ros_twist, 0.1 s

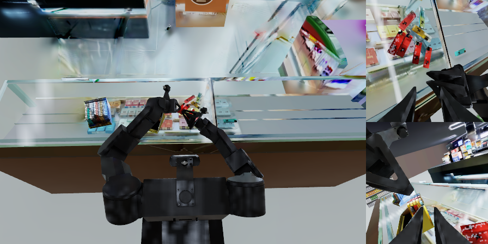R 515 -18 127, 60 78 18, 78 -51 -37, 15. L 513 21 170, 31 -59 -74, -28 -81 52, 33. Camera -146 20 1181, 49 -2 -87, -3 -100 1

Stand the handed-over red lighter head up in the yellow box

right_twist: {linear: {x: 0.003, y: -0.019, z: -0.023}, angular: {x: -0.13, y: 0.26, z: -0.26}}
right_gripper: {position: 0.014}
left_twist: {linear: {x: -0.017, y: 0.015, z: 0.006}, angular: {x: 0.00, y: 0.00, z: 0.00}}
left_gripper: {position: 0.034}
